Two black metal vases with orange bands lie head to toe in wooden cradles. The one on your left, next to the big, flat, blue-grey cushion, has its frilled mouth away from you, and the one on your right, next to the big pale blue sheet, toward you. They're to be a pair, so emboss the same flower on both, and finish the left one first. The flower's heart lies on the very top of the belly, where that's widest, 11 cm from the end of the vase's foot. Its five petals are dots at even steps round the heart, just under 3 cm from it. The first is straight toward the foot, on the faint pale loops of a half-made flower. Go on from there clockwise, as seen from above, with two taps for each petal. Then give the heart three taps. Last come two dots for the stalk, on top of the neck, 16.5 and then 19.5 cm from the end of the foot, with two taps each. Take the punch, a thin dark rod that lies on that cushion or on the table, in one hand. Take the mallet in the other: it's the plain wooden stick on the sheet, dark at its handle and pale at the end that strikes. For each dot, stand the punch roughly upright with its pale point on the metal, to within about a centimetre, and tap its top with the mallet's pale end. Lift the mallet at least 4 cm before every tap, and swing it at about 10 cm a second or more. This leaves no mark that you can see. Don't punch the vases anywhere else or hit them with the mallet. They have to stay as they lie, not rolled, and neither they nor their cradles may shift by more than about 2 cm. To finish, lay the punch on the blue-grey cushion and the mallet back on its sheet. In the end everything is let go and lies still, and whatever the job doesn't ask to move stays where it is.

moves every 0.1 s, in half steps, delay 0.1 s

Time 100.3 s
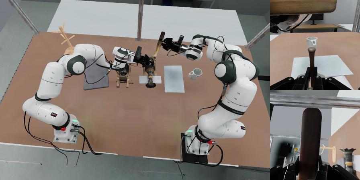C566 R553722468409498541501600507039e632651348 L544755433595525481480500402011e403680379

R499502506
R501502506
R501502506
R501502506
R501502506
R501502506
R499502506
R501502506
R498502504
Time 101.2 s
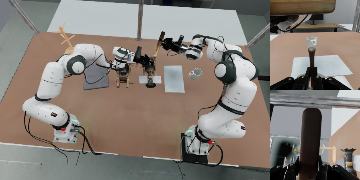C566 R553722469409498541501600507039e632651348 L544755433595525481480500402011e403680378

R498504504
hold
hold
L500504500
